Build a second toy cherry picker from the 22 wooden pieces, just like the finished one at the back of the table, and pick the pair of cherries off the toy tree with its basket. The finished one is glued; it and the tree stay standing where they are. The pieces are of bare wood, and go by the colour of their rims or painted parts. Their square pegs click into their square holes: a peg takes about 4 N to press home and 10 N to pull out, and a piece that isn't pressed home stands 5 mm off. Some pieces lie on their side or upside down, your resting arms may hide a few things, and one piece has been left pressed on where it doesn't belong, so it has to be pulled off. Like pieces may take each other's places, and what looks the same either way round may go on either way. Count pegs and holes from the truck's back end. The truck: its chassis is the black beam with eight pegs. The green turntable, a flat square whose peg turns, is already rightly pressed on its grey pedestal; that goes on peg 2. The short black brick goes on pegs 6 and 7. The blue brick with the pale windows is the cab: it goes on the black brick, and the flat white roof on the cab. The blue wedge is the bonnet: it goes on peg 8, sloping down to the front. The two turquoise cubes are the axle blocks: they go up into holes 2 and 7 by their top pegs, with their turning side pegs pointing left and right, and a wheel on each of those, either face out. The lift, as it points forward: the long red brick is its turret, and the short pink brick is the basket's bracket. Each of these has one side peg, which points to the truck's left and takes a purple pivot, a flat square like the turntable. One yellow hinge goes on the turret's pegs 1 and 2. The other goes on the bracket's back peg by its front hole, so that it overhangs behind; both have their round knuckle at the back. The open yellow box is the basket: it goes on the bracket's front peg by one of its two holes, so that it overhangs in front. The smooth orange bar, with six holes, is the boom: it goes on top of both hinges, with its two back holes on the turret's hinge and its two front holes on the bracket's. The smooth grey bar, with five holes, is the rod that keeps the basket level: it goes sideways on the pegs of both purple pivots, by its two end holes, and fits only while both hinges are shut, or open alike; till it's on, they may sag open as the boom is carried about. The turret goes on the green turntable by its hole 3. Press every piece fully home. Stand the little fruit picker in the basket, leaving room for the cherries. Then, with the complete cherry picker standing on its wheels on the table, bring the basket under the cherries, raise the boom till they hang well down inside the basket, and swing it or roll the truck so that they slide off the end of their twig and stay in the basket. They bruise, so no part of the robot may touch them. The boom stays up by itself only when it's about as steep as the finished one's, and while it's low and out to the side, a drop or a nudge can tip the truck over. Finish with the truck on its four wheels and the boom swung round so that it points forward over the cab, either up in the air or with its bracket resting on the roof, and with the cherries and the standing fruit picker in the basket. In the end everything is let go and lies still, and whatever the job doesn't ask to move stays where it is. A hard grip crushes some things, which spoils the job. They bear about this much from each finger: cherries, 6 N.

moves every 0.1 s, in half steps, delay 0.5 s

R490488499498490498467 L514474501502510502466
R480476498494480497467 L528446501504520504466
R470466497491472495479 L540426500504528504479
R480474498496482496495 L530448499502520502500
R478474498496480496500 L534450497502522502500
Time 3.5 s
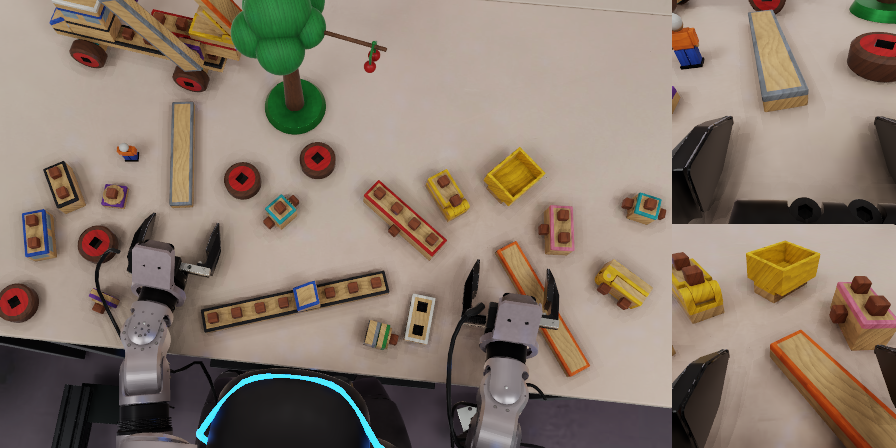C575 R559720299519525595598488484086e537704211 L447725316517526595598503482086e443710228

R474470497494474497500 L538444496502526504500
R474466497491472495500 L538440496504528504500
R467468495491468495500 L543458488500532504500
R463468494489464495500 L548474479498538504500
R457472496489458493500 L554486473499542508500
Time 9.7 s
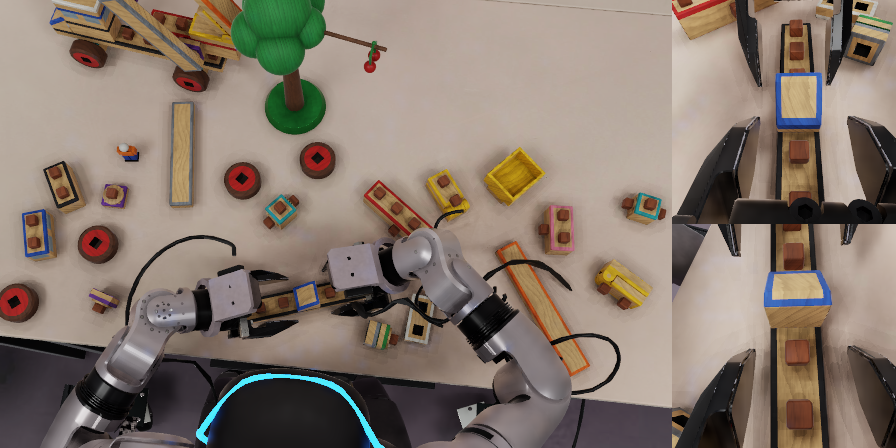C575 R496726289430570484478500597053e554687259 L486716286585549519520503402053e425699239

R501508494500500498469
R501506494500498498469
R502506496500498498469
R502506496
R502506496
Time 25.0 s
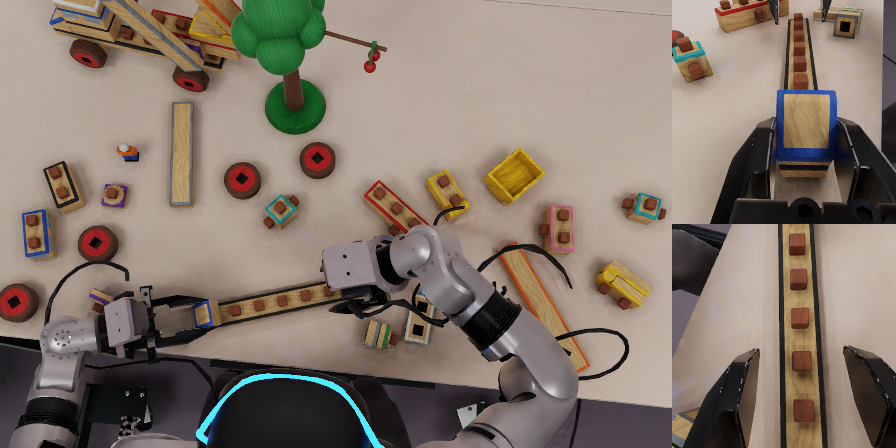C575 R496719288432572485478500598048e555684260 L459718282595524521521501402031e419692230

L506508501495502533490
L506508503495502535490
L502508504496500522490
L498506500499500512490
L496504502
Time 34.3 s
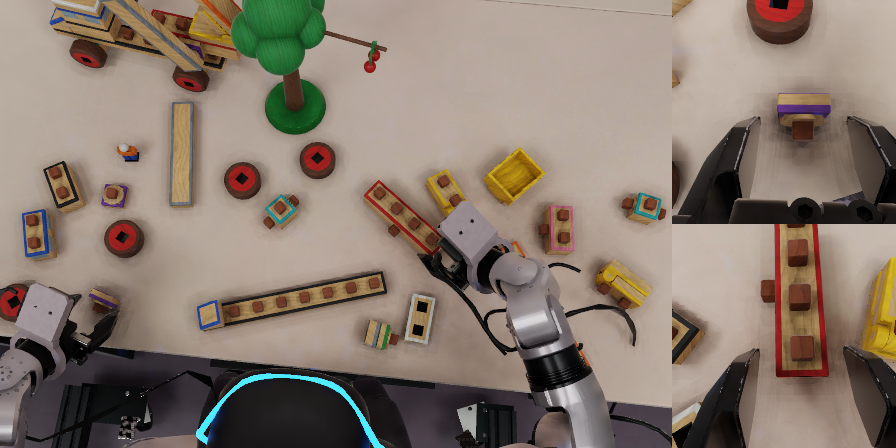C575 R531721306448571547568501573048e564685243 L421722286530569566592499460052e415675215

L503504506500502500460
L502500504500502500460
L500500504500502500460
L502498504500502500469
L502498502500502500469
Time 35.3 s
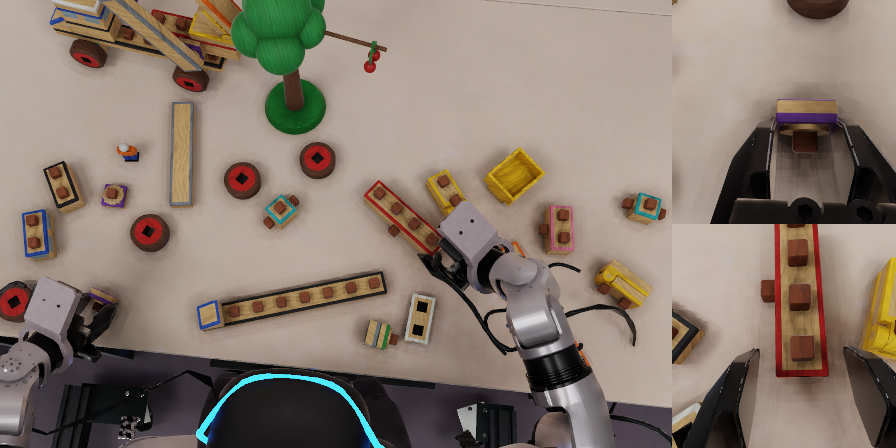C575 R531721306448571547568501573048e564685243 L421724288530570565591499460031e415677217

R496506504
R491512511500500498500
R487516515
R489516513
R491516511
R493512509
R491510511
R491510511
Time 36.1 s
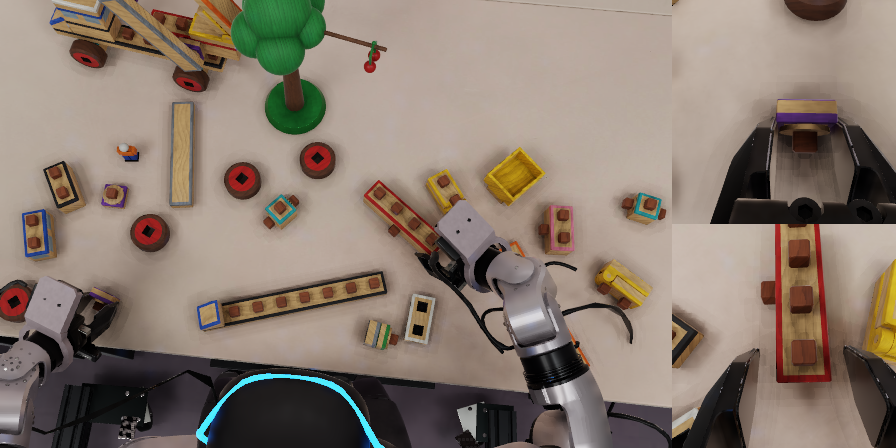C575 R530723308448571547568501573048e563686244 L422724288530570565591499459031e415677217

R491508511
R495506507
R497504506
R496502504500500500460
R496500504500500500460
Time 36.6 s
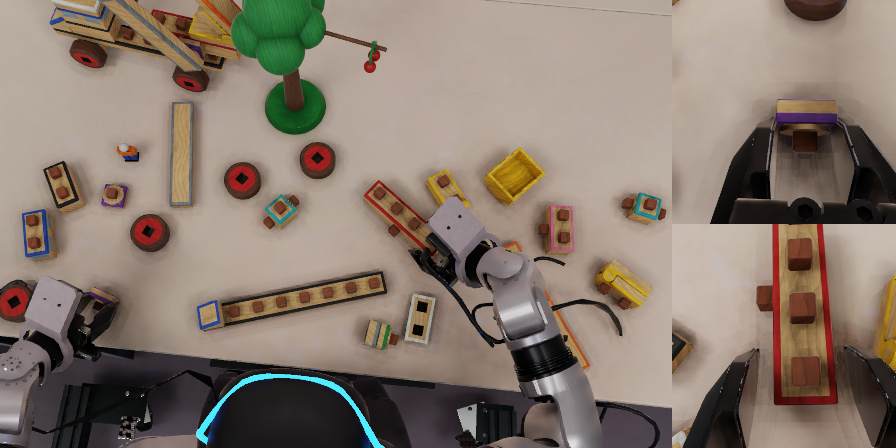C575 R528726309448572547568501573048e561688246 L422724288530570565591499459031e415677217

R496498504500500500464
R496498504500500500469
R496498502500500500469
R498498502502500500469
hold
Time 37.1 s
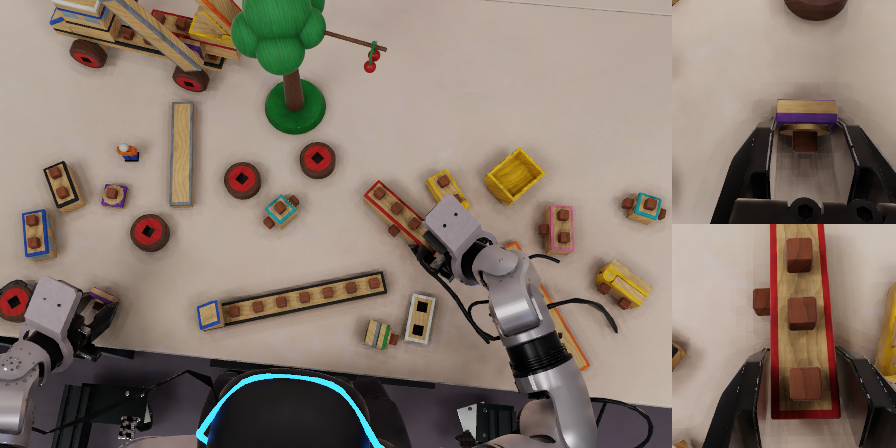C575 R528727310449572547568501573031e561688247 L421724288530570565591499459031e415677217

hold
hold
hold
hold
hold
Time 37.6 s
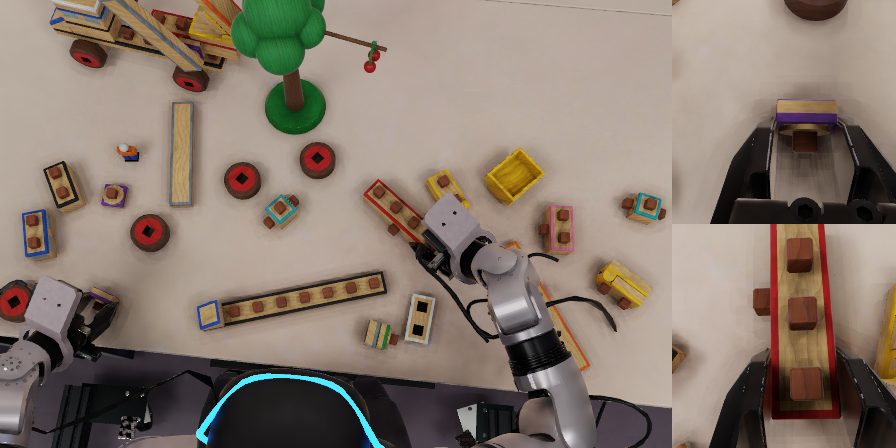C575 R528727310449572547569501573031e560688247 L421724288530570565591499459031e415676217

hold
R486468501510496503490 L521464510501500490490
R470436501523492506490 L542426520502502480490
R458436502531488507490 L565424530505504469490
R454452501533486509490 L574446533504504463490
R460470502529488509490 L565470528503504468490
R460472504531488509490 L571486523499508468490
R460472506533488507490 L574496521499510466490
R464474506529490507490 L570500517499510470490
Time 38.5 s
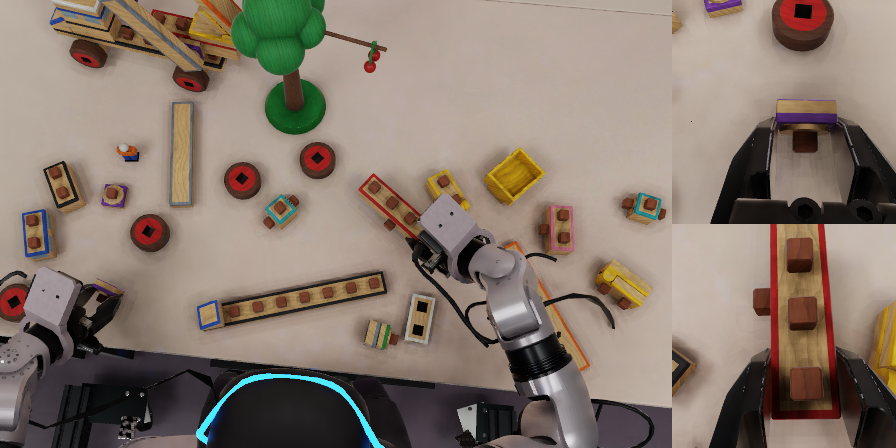C575 R524720311447566553566493575031e561689245 L427716291537566565590492457031e414676219

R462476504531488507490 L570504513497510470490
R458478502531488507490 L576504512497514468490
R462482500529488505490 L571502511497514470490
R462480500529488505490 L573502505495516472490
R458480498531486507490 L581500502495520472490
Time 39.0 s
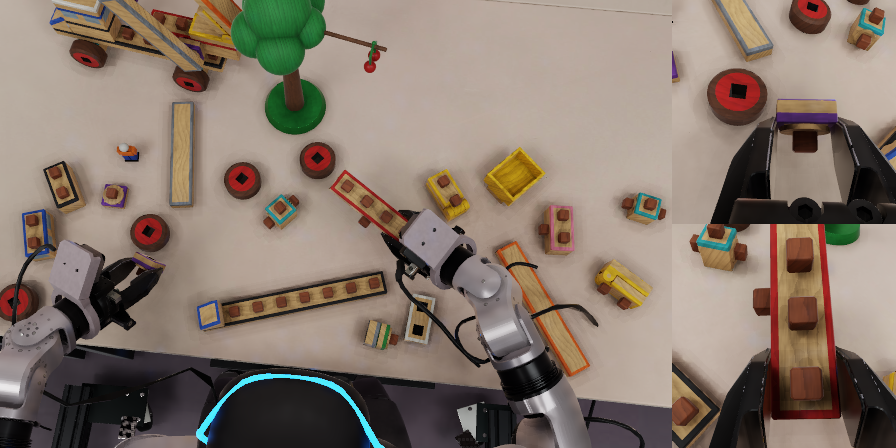C575 R516714311438549561560480577031e559692242 L442711298555553565583473451031e413679225

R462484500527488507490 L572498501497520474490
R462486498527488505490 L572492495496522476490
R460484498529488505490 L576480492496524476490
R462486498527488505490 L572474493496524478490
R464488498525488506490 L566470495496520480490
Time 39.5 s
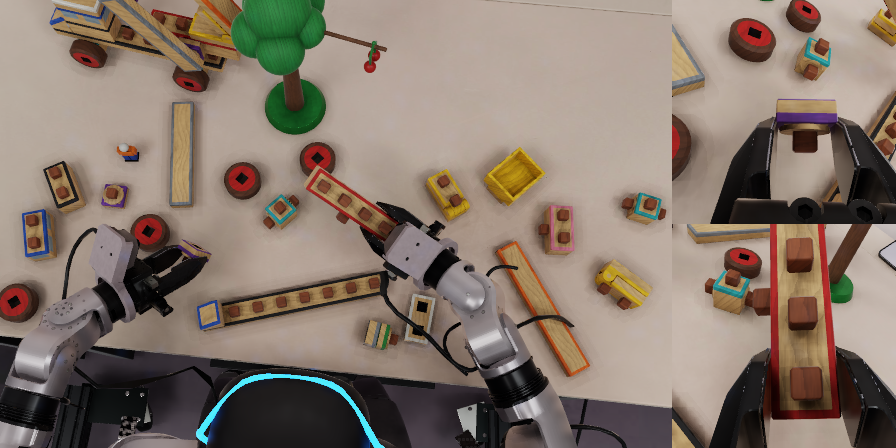C575 R508708312431531565556466576031e557695240 L457710302571540558570457443031e414685233

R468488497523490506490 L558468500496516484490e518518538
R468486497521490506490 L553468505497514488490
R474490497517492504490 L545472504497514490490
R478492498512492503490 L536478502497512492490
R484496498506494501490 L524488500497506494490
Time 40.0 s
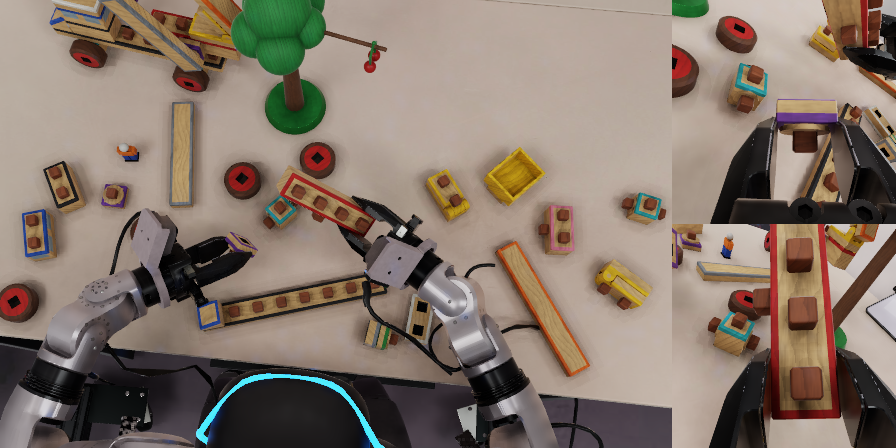C575 R501705313425515564552453571031e553699240 L472705302585528545553447434031e417690241

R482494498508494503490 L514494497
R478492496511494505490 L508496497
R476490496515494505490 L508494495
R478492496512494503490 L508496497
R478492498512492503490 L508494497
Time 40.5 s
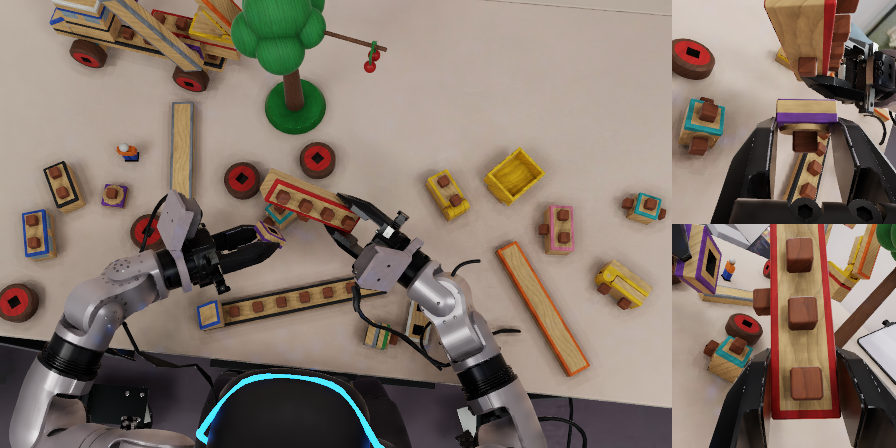C575 R496702313422505562550446567031e551700242 L480700304589523539544444430031e420692247

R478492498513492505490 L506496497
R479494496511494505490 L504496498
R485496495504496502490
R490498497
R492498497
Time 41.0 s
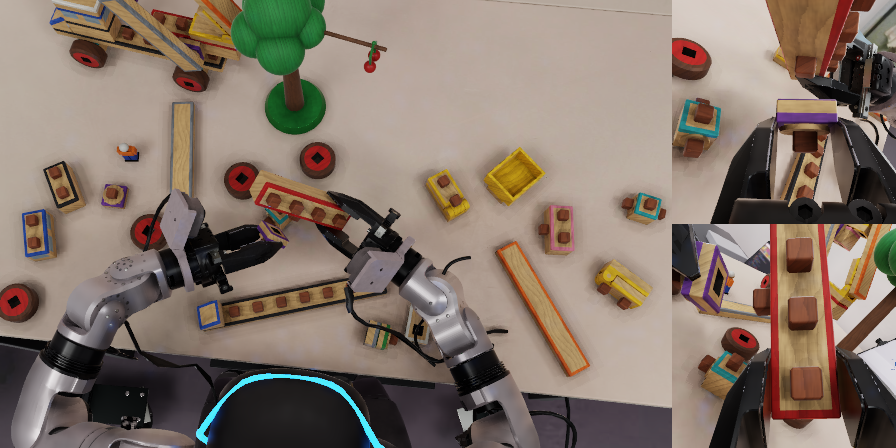C575 R493700313420498560550441564031e549701243 L480700304589523538544443431031e420692247

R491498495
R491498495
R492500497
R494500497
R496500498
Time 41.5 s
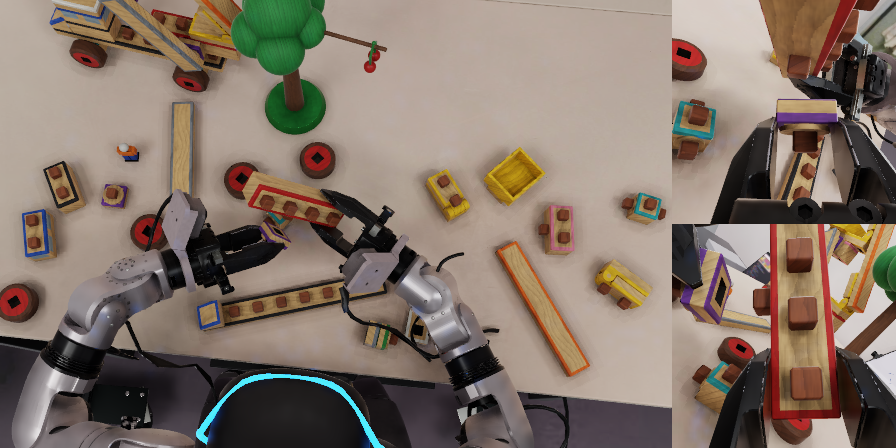C575 R492700313419494559549439562031e548702244 L481700304590522538543443430031e420692247

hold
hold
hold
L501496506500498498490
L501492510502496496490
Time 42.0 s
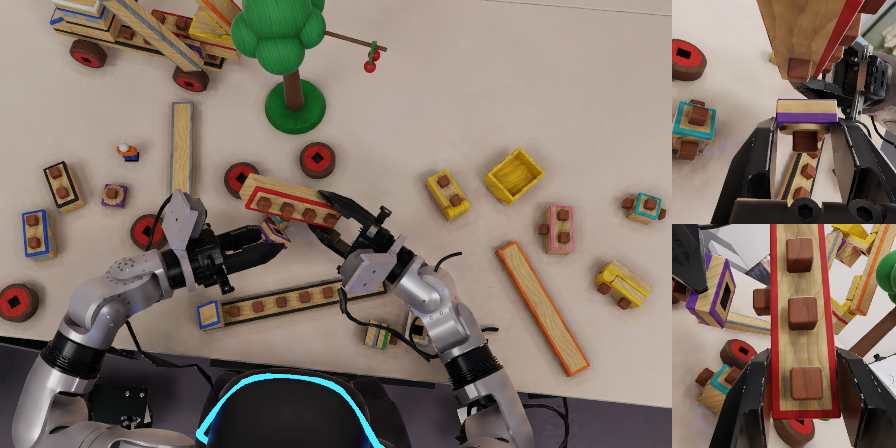C575 R491700313419495558548439562031e548701244 L481700304590522538543443430031e420692247

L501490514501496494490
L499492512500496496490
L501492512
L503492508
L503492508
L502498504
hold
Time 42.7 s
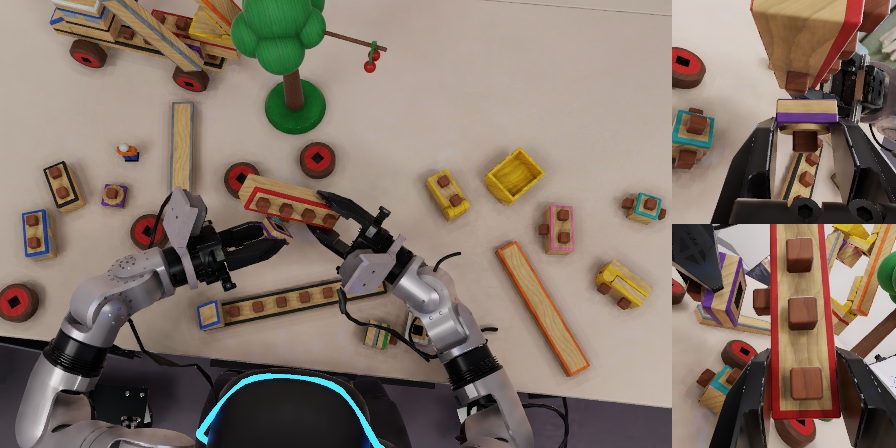C575 R491700313419494558548439562031e548701244 L481698305590519540543442430031e421693248

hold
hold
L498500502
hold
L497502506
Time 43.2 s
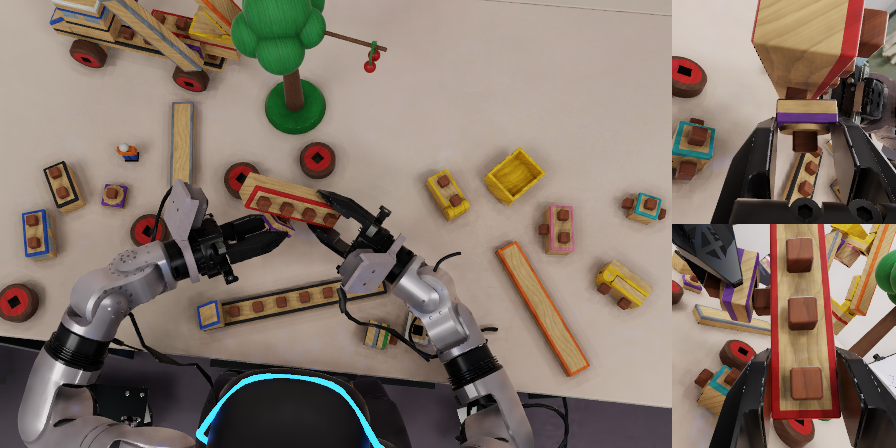C575 R491700313419494558549439562031e548701244 L482697306590520540543442431031e421692250

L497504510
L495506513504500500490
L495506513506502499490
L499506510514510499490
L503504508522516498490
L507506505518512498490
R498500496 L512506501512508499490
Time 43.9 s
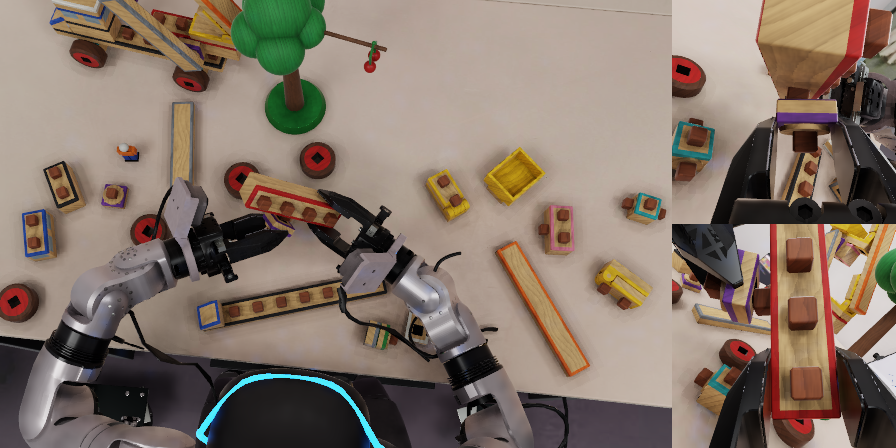C575 R491700313419494559549439562031e548701244 L482697307590519539542441431031e422693251

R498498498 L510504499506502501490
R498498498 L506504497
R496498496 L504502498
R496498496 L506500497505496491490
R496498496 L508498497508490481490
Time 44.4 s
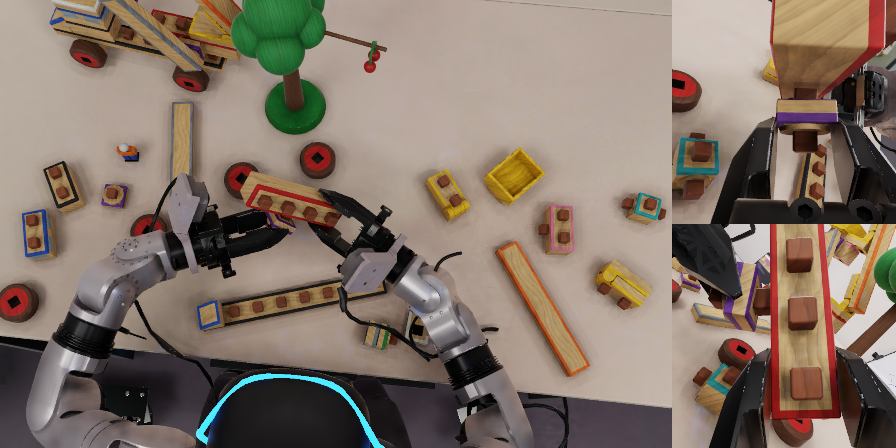C575 R491700313419495559549439562031e548701244 L483698308593513533535447423031e423693252

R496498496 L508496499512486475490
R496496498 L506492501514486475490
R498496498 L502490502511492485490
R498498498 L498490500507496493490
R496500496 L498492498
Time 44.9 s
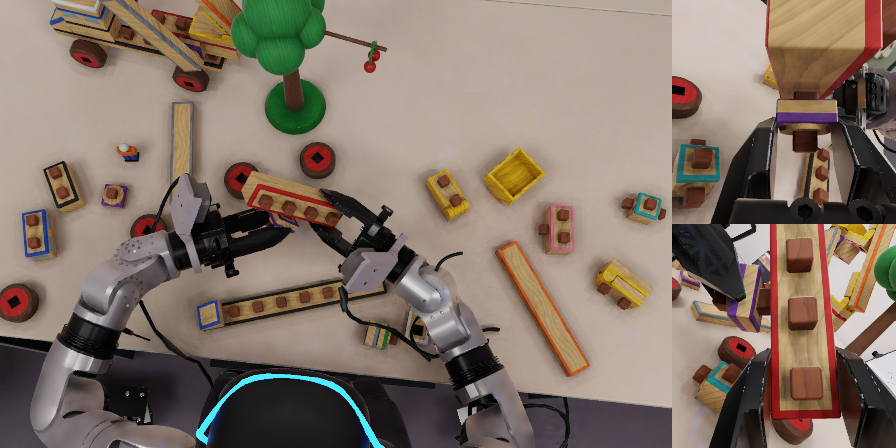C575 R492700313419495559549438562031e548701244 L484698309593507537535447422031e424695251

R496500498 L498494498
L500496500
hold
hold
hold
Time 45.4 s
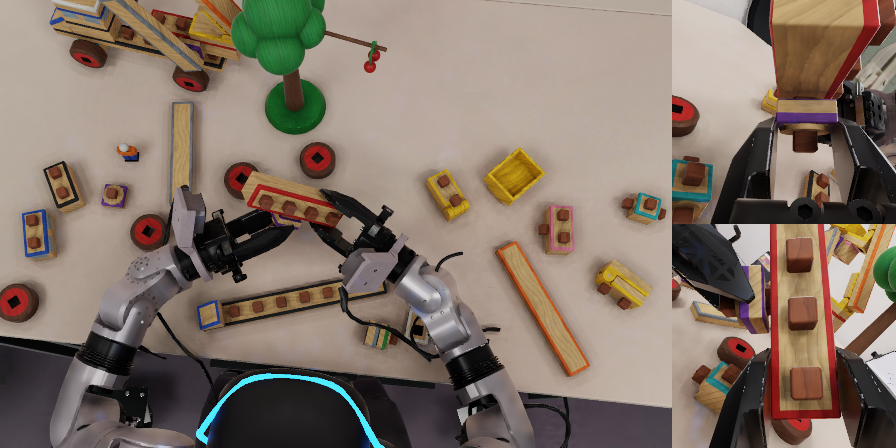C575 R491700313419494559549439562031e548701244 L484697309590495543534447422031e427700248

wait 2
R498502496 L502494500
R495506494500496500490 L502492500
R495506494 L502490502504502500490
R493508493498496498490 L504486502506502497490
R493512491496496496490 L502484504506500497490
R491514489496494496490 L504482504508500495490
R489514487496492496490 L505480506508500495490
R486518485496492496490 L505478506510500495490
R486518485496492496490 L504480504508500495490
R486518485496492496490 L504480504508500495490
